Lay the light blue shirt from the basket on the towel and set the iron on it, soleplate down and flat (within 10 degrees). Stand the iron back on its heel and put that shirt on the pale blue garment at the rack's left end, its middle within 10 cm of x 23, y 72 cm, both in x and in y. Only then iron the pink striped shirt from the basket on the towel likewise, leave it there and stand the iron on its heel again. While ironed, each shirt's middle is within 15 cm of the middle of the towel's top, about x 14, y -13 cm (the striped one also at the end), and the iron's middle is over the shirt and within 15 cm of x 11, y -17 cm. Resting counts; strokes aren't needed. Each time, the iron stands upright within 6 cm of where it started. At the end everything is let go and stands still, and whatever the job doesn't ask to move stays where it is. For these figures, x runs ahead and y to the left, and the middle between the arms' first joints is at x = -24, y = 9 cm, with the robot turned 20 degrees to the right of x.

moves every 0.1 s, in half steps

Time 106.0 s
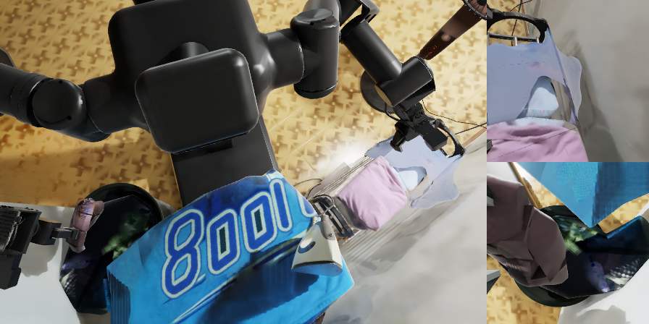C577 R377709250507600498403507522061e347620317 L643737325554579471421535450106e555667394

R572478479500502494490
R550486487
R551490485
R563490480
R574488477
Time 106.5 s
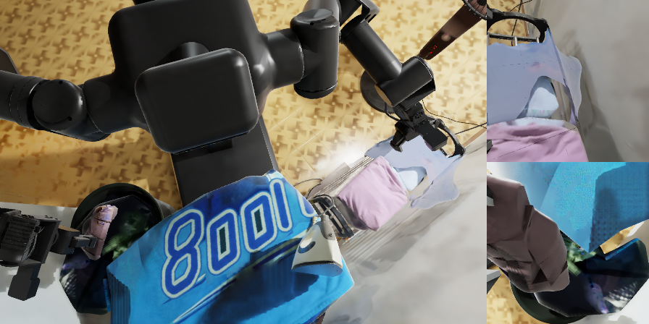C577 R392706246508600498403509524061e346621310 L643737325554579471421535450106e555667394

R554492483
R554496482
R562496476
R575498476
R554500483
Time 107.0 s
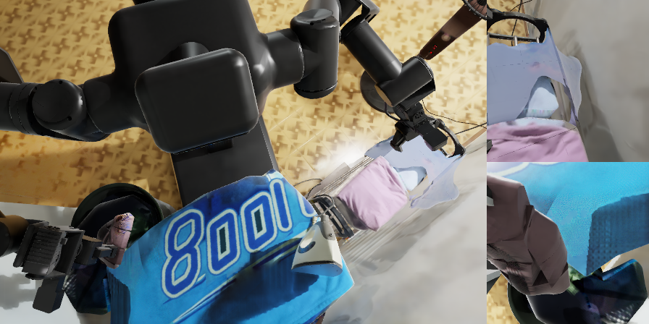C577 R406705240508600497403509523061e346622298 L643737325554579471421535450106e555667394

R554500483
R564502476
R576502474
R554502483
R552504483502498501490
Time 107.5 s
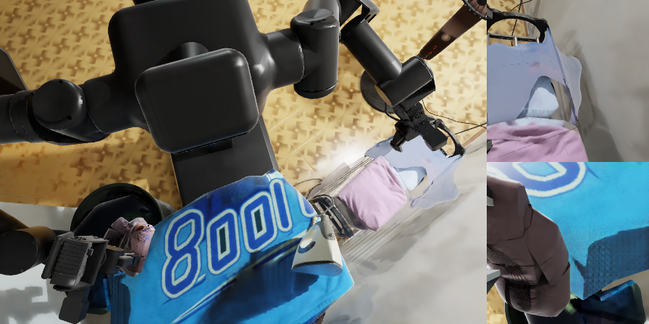C577 R420705235508600498403508523061e349625283 L643737325554579471421535450106e555667394

R562504478
R574504473
R552504481
R550504480499498502490
R560506475
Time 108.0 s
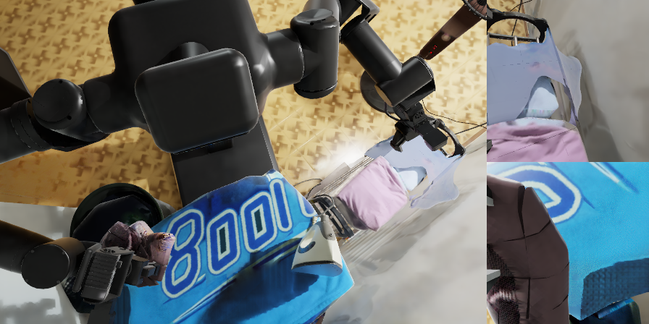C577 R434707230507600498403507523061e356627267 L643737325554579471421535450106e555667394

R573508475501498503490
R550506480
R553506479
R561508473499502502490
R571508474
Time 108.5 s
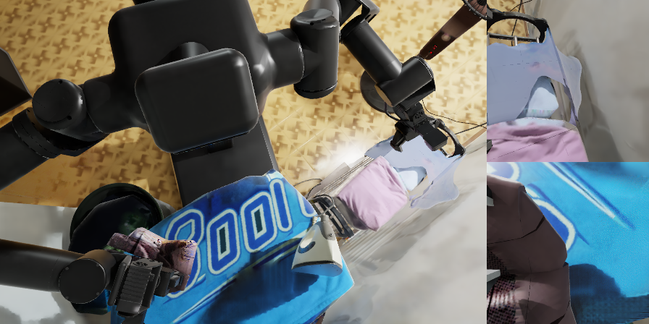C577 R449709224504600499403504524061e368629252 L643737325554579471421535450106e555667394

R552506483e548498454
R550510482501498503490e551498458
R559512473
R570512472501500504490
R550510480
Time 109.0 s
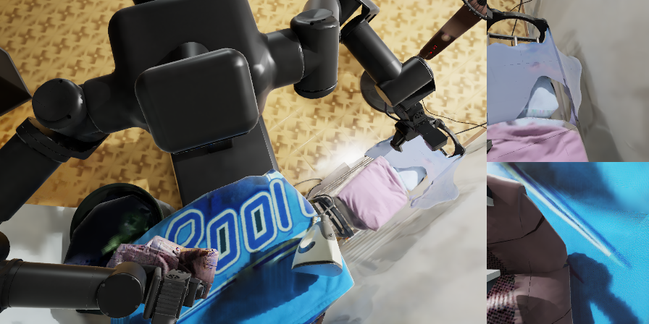C577 R463711218501600499403501523061e383630240 L643737325554579471421535450106e555667394

R552510483
R560514477501500503490
R569514476
R552512483499500502490
R542510486e543524489
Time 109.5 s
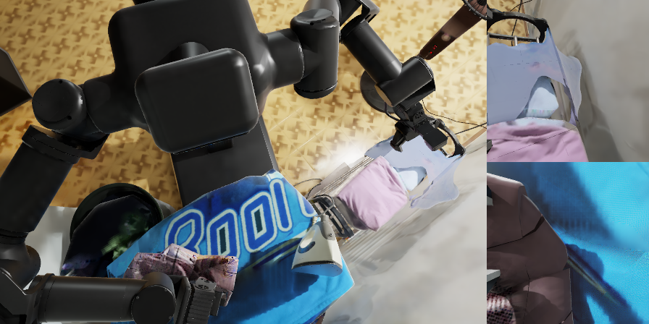C577 R476714213499600499403499523061e397632234 L643737325554579471421535450106e555667394

R540510486501500503490e540526492
R537510489
R532508491
R525508493
R520508496501500503490
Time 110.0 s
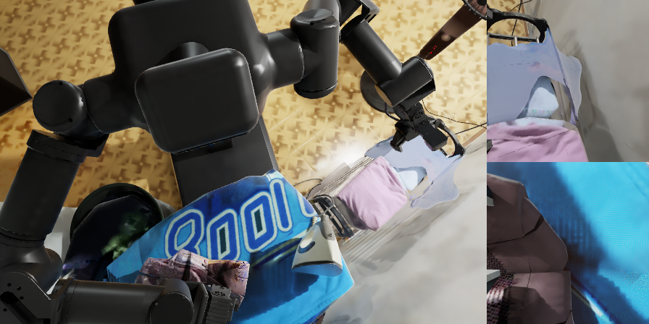C577 R483715210497600500403497523061e404636232 L643737325554579471421535450106e555667394

R516506497
R515506499e512518502
R513506498e510520503
R515508500
R513506498
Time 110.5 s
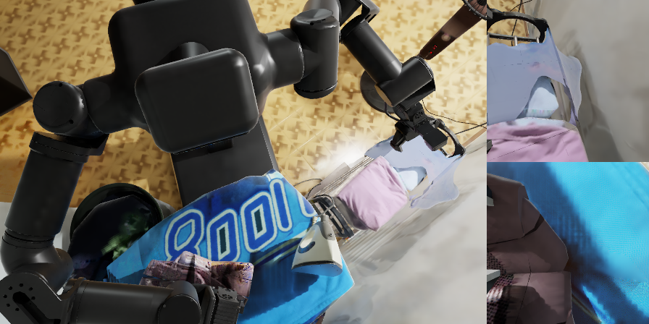C577 R486716209496600500403496523061e408638232 L643737325554579471421535450106e555667394

R511506499
R508506501500500500535
R506506502500500500535
R501506503502500501529
R499504502502500501511
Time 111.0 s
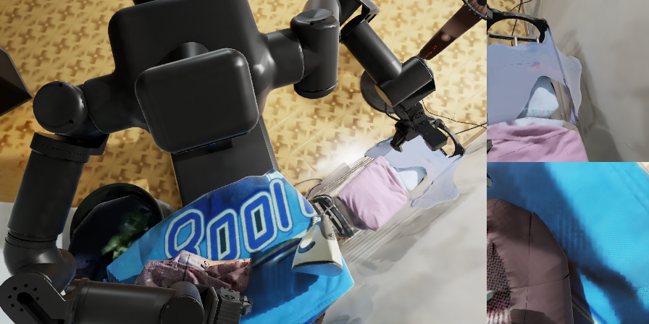C577 R487716208496600500403496523095e409639232 L643737325554579471421535450106e555667394

hold
hold
hold
hold
hold
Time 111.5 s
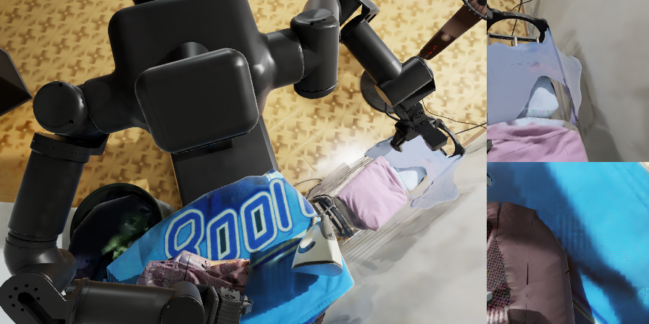C577 R487716209496600501403496523095e409638232 L643737325554579471421535450106e555667394

hold
hold
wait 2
R514456496493494496500
R527412494487486494500
R536402499480480490500
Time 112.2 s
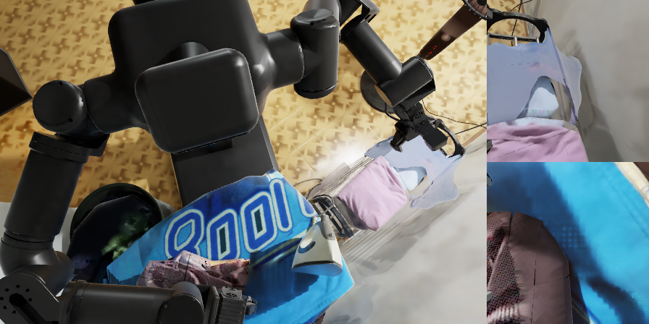C577 R491707209499600495401500516095e409635231 L643737325554579471421535450106e555667394

R537420508477476486500
R531452522477474486500
R527472527475472488500
R523486534476472488500
R520492536476474488500e489476501
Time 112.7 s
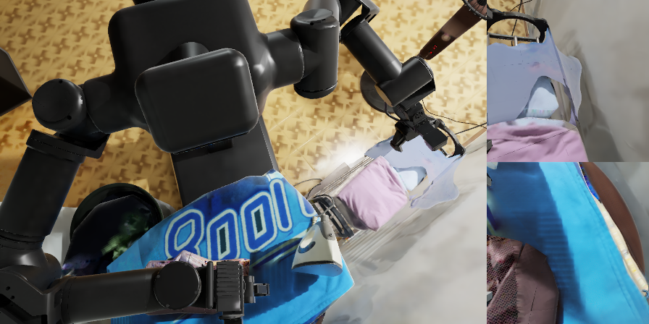C577 R499698216515596476401513490095e406631231 L643737325554579471421535450106e555667394

R520492536476474488500e492474499
R518490535476472490500
R521490534476474488500
R520492536476474488500
R521494538478472489500
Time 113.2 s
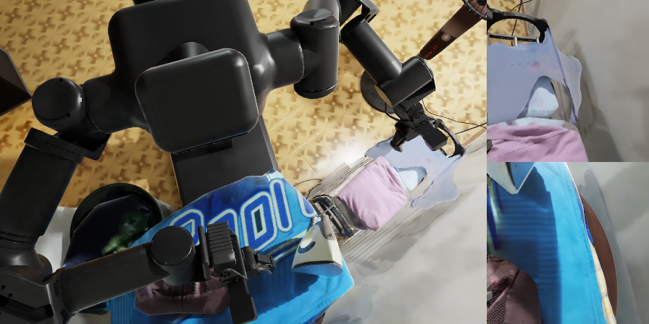C577 R505696225533586461409518462095e404629231 L643737325554579471421535450106e555667394

R522496536478472489500
R520498536478474489500
R519502538478474489500
R521504538478474489500
R523504539478474491500
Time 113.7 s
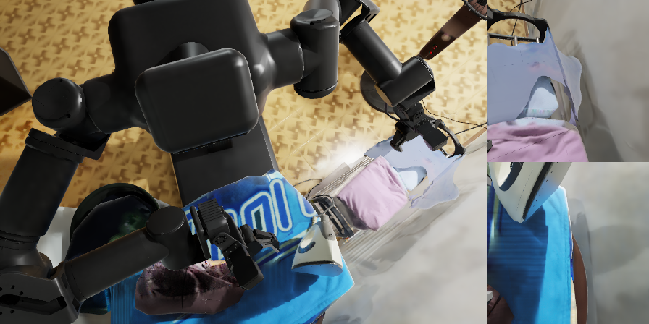C577 R512695233553571454424516437095e404631232 L643737325554579471421535450106e555667394

R523506539478474491493
R523508539480472490493
R523512539480472490487
R524512537478474489491
R524514537478474491487
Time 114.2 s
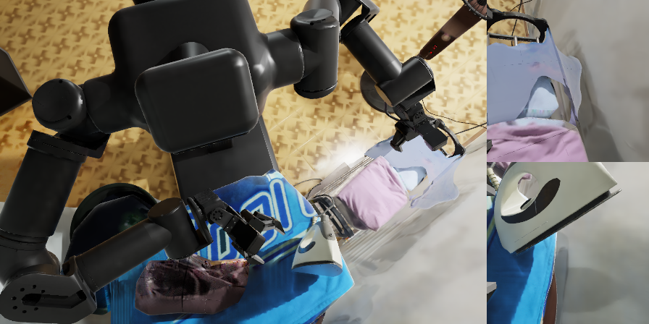C577 R519695242571555456444507418081e407635232 L643737325554579471421535450106e555667394

R523516534478474491491
R525516533478474489488
R525518533478474489492
R525518533478474491488
R523518533478474491491
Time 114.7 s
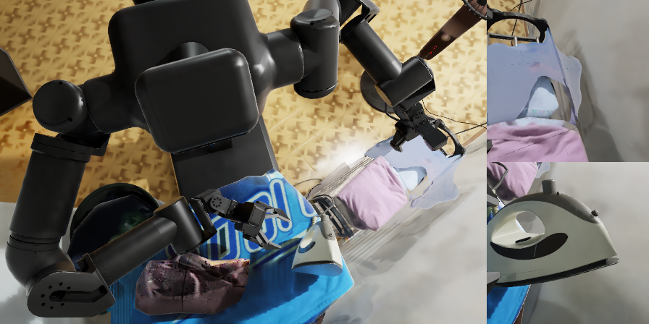C577 R526699251586538466466493406063e411640232 L643737325554579471421535450106e555667394

R513510519489484494494
R512512516491488495491
R517506518486484491492
R516512522487484494495
R509506511493492496500
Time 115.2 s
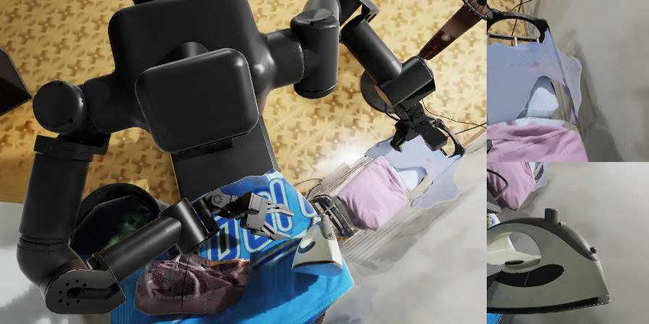C577 R530701256592530474478484404052e415643232 L643737325554579471421535450106e555667394

R508504509495492496492
R507504511493492496492
R508504509492494498495
R508504509494494498500
R508502509495492496500
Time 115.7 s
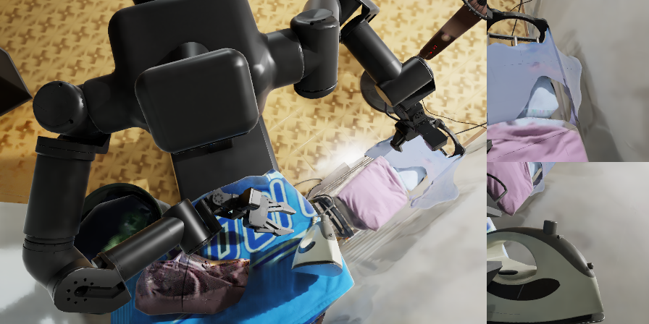C577 R532702258594526479485478404045e417644232 L643737325554579471421535450106e555667394

R506502508495492496500
R506504508495494496500
R505502506
hold
hold
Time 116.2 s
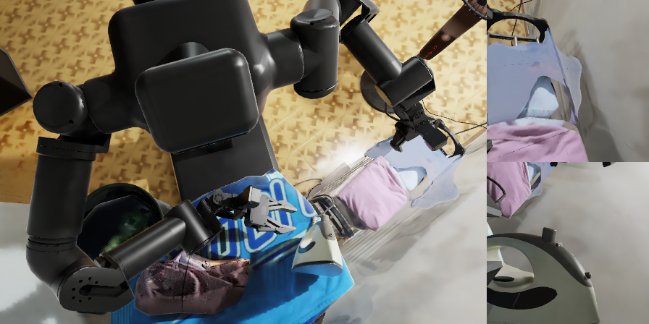C577 R533702260596523482488476404045e418645233 L643737325554579471421535450106e555667394

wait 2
R530506493498496499500
R557512487
R550506487500498500500
R547506492
R554508488500498500500
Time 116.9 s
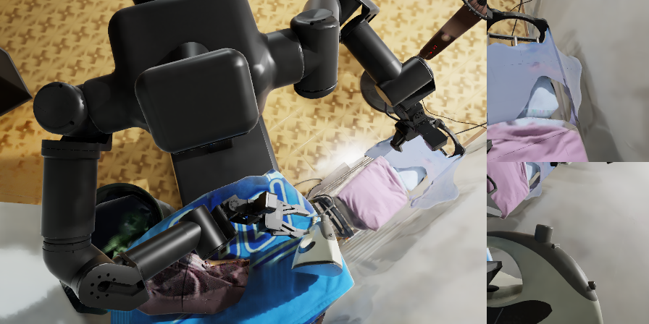C577 R544705257596524485491476403045e426647234 L643737325554579471421535450106e555667394

R560510490e531534514
R560510490e527540519
R559512492
R557508493
R535506494
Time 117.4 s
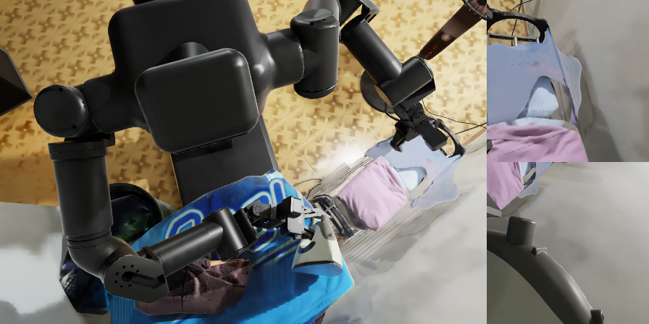C577 R558708255596524485491476403045e434654237 L643737325554579471421535450106e555667394

R514502496499502497460e499518508
R503500497501502498460e492514506
R499500497502500501468
R497502501501500503475
R499502502500500500475
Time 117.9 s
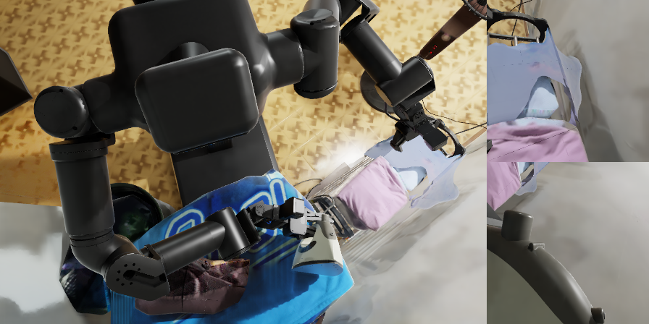C577 R559708254596523484490475404025e434655238 L643737325554579471421535450106e555667394

R499500502500500500475
R499460502
R499420502
R505426497
R511448491496500492490e491492495
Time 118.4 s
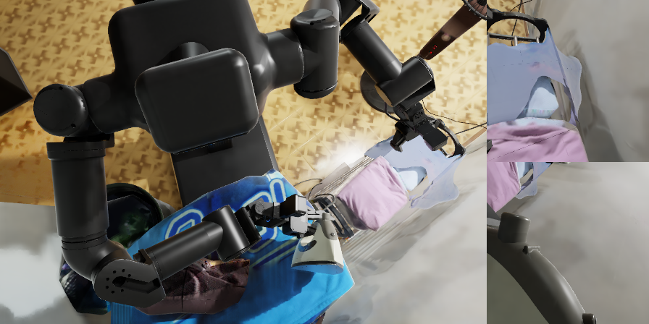C577 R558702256595526485492476403025e433650236 L643737325554579471421535450106e555667394

R509472490498500493490e492504499
R508476494500500494490
R508474494498502493490
R508474494498502493490
R509478499498500493490
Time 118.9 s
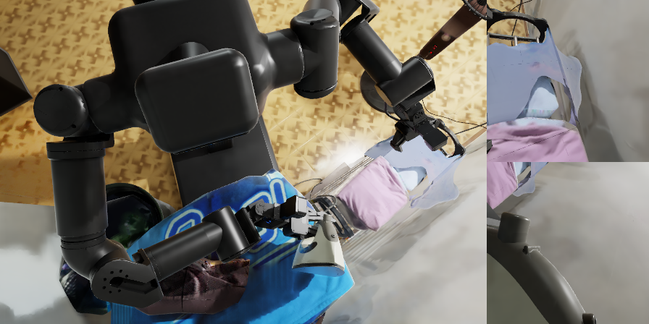C577 R559700255596525485491476403025e432651236 L643737325554579471421535450106e555667394

R505486497
R503494499
R501496498
R501496498
hold
